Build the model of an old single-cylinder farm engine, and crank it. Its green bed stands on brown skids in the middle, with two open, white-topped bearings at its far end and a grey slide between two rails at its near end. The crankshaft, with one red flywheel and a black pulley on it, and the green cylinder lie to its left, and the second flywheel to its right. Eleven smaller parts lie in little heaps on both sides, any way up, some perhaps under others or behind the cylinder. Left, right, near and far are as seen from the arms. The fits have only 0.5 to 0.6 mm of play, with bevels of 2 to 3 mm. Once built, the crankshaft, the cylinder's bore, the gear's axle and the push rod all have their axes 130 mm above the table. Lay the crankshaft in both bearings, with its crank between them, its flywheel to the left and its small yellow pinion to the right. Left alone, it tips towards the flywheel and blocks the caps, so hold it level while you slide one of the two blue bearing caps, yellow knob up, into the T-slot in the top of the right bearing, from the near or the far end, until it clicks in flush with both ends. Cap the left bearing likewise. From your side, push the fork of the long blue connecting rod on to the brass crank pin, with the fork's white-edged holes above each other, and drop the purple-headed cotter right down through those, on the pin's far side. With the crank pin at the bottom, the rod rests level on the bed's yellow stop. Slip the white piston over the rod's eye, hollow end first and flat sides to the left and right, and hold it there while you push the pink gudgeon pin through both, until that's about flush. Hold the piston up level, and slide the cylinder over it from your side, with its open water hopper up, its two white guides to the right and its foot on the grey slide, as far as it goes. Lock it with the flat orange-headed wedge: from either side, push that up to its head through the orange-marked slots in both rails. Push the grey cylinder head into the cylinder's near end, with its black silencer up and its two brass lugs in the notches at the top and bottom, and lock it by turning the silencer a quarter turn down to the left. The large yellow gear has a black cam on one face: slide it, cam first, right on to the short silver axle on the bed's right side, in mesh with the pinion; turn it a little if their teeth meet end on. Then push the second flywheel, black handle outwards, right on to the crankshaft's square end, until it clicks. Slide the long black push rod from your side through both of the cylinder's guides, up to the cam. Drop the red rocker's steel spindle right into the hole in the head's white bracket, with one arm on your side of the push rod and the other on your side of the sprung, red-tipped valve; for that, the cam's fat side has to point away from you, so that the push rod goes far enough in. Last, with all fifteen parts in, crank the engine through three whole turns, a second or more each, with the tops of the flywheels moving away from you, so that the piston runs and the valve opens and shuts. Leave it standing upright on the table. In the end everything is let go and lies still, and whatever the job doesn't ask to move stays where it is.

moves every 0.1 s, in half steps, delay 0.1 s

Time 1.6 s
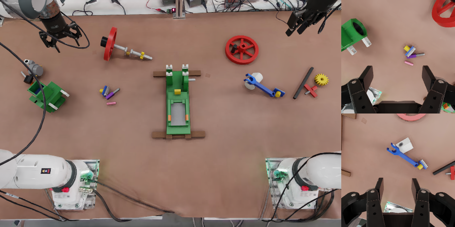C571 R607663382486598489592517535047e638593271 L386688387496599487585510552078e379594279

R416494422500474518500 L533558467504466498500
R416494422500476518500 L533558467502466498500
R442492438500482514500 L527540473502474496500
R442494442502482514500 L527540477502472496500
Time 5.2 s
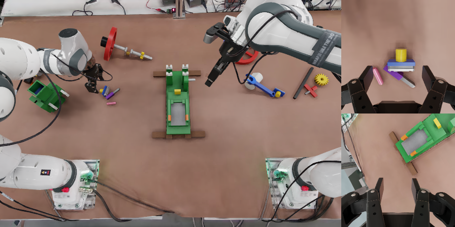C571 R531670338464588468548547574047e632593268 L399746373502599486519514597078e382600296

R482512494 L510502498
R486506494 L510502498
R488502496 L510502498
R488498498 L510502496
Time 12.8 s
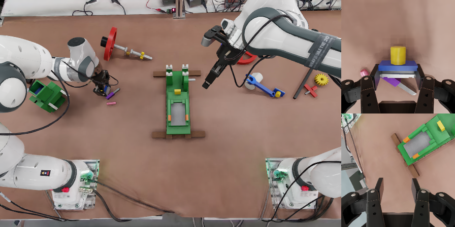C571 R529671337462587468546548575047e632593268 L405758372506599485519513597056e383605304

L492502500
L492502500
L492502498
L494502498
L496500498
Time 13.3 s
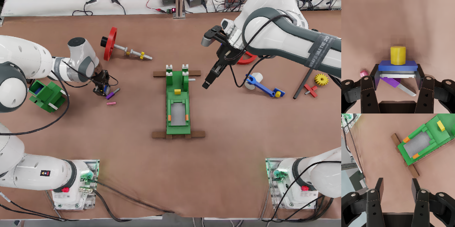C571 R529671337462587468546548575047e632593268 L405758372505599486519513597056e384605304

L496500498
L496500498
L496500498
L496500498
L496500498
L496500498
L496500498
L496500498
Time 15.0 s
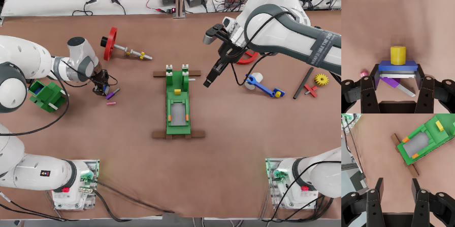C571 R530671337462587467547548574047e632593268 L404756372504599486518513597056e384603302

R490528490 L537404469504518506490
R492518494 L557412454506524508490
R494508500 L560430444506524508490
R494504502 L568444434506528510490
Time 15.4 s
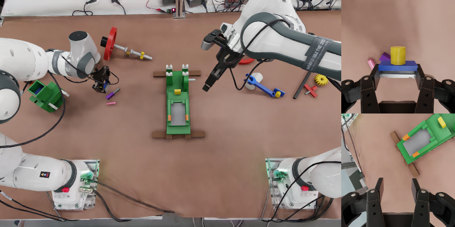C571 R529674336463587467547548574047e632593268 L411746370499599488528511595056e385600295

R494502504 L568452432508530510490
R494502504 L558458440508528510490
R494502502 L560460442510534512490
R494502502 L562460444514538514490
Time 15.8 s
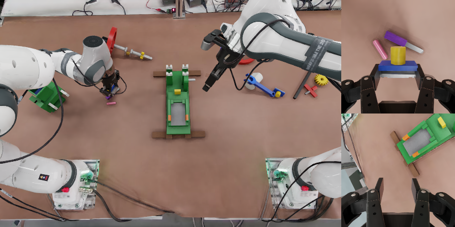C571 R529674336463587467547548574047e632593268 L421742363492599493542510590056e388597288

R496502502 L568460444518544514490
R494502502 L574460444520546515490
R494502502 L573460446522546515490
R496502502 L571460450524546515490
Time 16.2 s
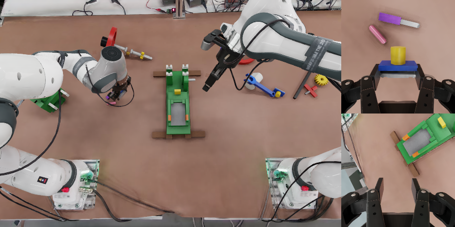C571 R529674336463587467547548574047e632593268 L434740357484599504561507579056e391596283

R496502502 L571460456526544515490
R496502502 L573460458526544513490
R494502502 L575458462528544511490
R494502502 L575456464528544511490
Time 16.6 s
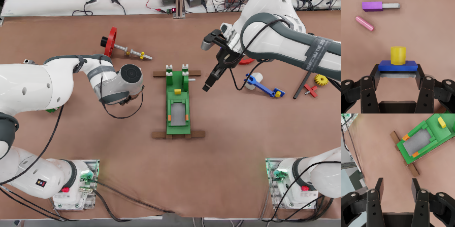C571 R529674336463587467547548574046e632593268 L447737351480596520578503563056e393595279

R496502502 L549460473520530509490
R496502502 L549456477522530507490
R496502502 L550452483524532509490
R496502502 L538454489522524507490
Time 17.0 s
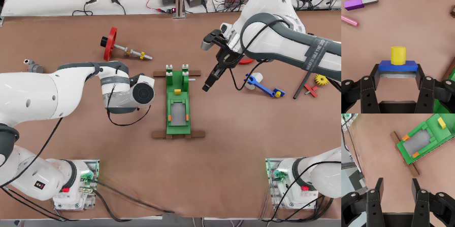C571 R529674336463587467547548574046e632593268 L457735347481592534588500548056e395595277

R496502502 L550448485524526507490
R498502502 L560442486526528507490
L550444491524524507490
L558440490526526507490
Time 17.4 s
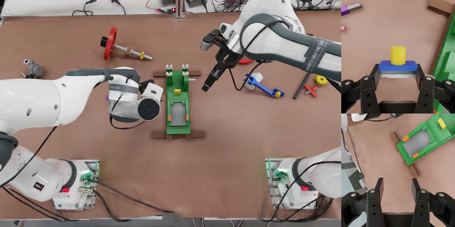C571 R529675336463587468547547575046e631593268 L467731343486588545594497534056e396595275

L562434492530530507490
L546440495526524507490
L552436493528526505490
L558430492532530503490
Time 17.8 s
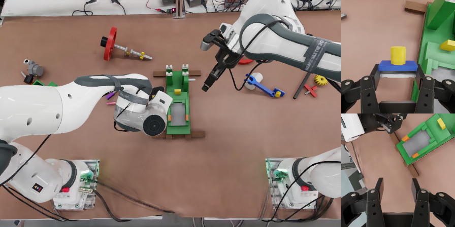C571 R529675336463587468547547575046e631593268 L476727341492583556598496519056e397595273

L566422490536534501490
L570416484538538501490
L571412482540538499490
L568410484540538499490
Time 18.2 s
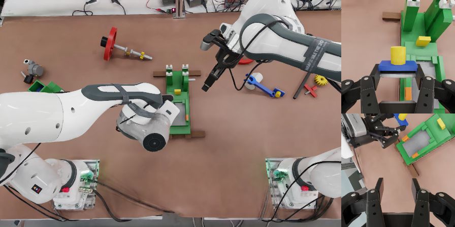C571 R529675336463587468547547575046e631593268 L487720338506573568600494498056e398595270

L568408484540538497490
L569406482540538495490
L546422489530524495490
L546422487528522495490
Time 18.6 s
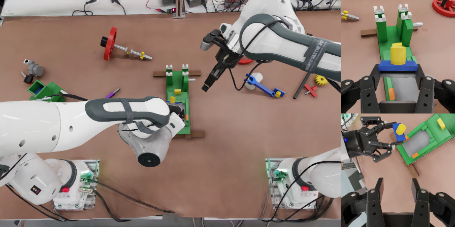C571 R529675336463587468547547575046e631593268 L498713334522562575597494477056e397594267

L550416487530522495490
L548420489528520493490
L556414484528520493490
L561410480526520491490
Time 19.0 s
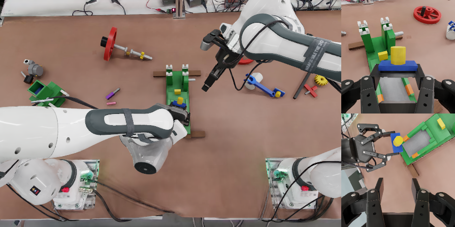C571 R529675336463587468547547575046e631593268 L507706330534553578593495463056e397594265

L563408478526520491490
L567404480524520491490
L565406482524518491490
L558410486522514493490
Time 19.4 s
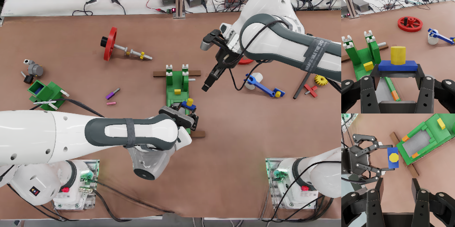C571 R529675336463587468547547575046e631593268 L516698326544546577588495453056e397594265

L542426491518510492490
L534436507514506494490
L530444519512504496490
L527448527510502496490
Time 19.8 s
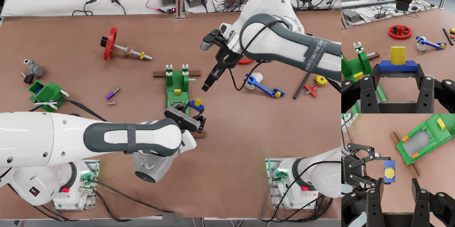C571 R529675336463587468547547575046e631593268 L522692325549541577585495448056e397594264

L525452529510500498490
L519462527508500498490
L517468528506500500490
L517474528506498502490
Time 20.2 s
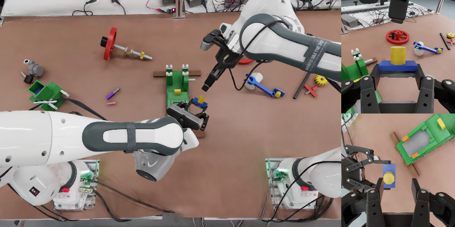C571 R529675336463587468547547575046e631593268 L524688326551538577585495447056e397594264

L519476531
L521476531
L523478533
L519480529
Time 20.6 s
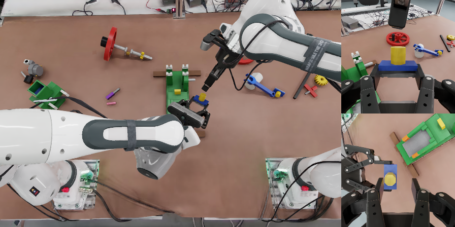C571 R529675336463587468547547575046e631593268 L525687328551538578585495447056e397594265

L517484524
L513486520
L512486516
L512484516
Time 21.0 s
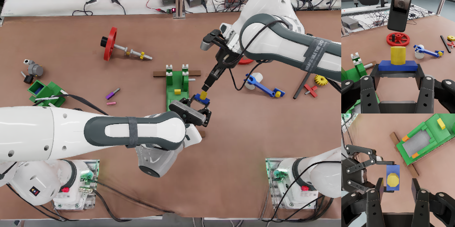C571 R529675336463587468547547575046e631593268 L526687329550538578585495447056e398594266

L512482516
L512482516
L512484516
L512484516
L510486514
L508490512
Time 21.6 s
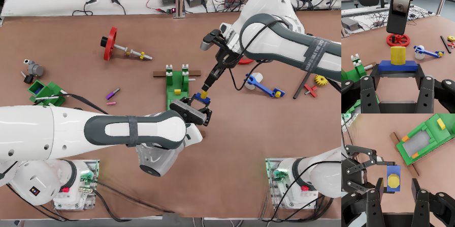C571 R529675336463587468547547575046e631593268 L526686330550538578585496447056e398594266

L506492510
L506492510
L506490510
L506490510
L506490510
L506490508
L506490508
L506492508
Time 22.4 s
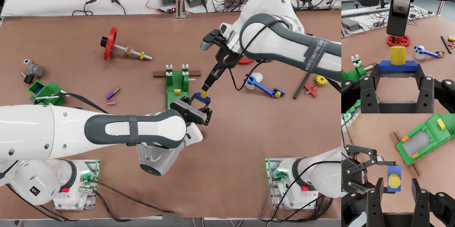C571 R529675336463587468547547575046e631593268 L527686331550538578585496447056e398594266

L506494506
L506496504
L506496504
L504494504
L504494504
L504494504
L504494504
L504494504
L504494504
L504498502
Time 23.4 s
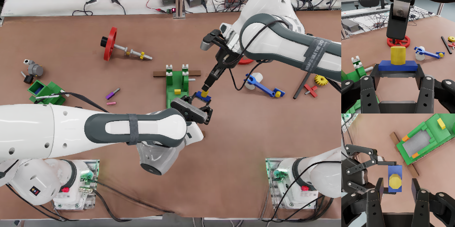C571 R529675336463587468547547575046e631593268 L527685331550537578585497447056e398595267

hold
hold
hold
hold
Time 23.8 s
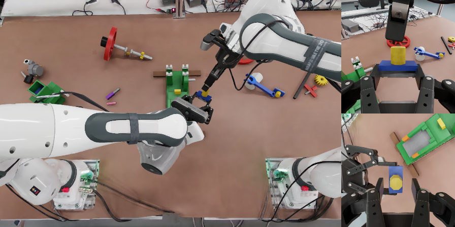C571 R529675336463587468547547575046e631593268 L527685331550537578585497447056e399595267

hold
hold
hold
hold
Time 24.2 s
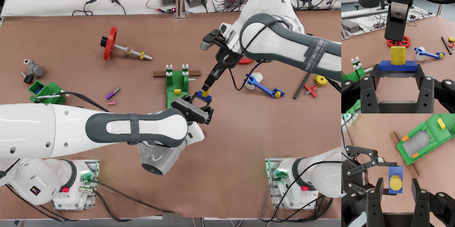C571 R529675336463587468547547575046e631593268 L527685331550537578585497447056e399595267

R498504494494500502500
R496508488490500504500
R492512488490500504500
R488518492492500504500
R488522492496500504500
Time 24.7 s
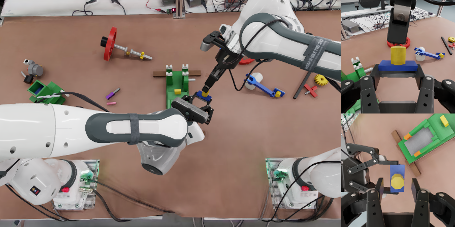C571 R529676335463586465547550573046e631593269 L527685331550537578585497447056e399595267

R486524492
R484524490
R482524488
R482522490
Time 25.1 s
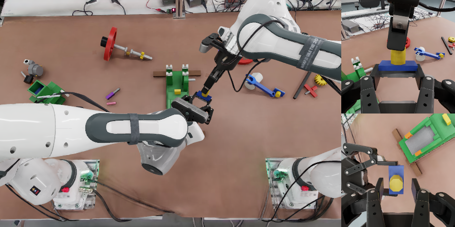C571 R528678334464586463546551573046e630593270 L527685331550537578585497447056e399595267

R482522490
R484524490
R484522492
R486518492
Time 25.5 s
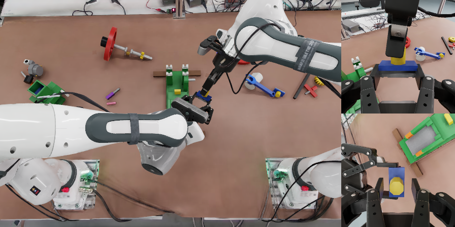C571 R527680333464586463546551573046e630593270 L527685331550537578585497448056e399595267

R488514494
R488510494
R490510496
R490510496
R490510496
R490510496
R490510496
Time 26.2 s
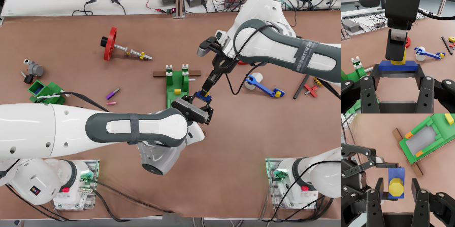C571 R527680333463586463546551573046e630593270 L527685331550537578585497448056e399595267

R492510494
R496506496
R498502496
hold
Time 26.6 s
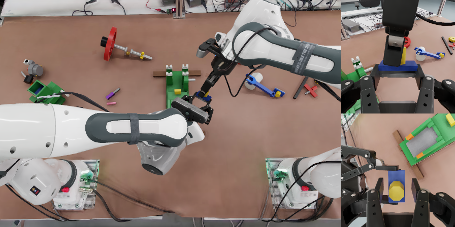C571 R526682332462585464546551573046e630593270 L527685331550537578585497448056e399595267

hold
hold
R500498500500500500460
R500498500500500500460
R500498500500500500460
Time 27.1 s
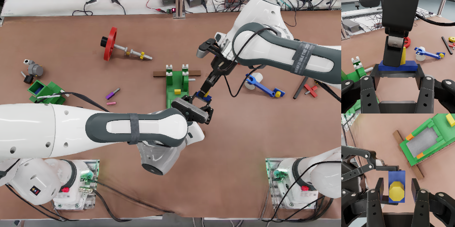C571 R526682332462585464546552572029e630593270 L527685331550537578585497448056e399595267

R502498500500500500471
R504498500500500500478 L500494500
R504498500500500500478 L500494498
R504498500500500500478 L500494500
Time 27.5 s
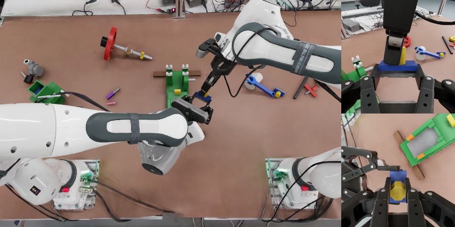C571 R526682332462585464546552573023e630593270 L527686331549538578585497448056e399595267

L500494500
L500494500
L500494500
L500494500
L500494500
L500494500
L500494498
L500494498
L500494498
L500494498
L500494498500502498518
L500496498500502498518
L500496498500502498518
L498498498500502498513
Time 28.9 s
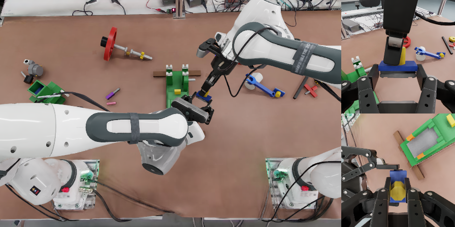C571 R526682333461585464546552573023e630593270 L528685331550537578585497448074e399595267

L496502498
R498498496 L494506498
R498498496 L492506498
R498498496 L492506498
R498498496 L492506498
R498498498 L492506498
L492506498
L492506498
L492506498
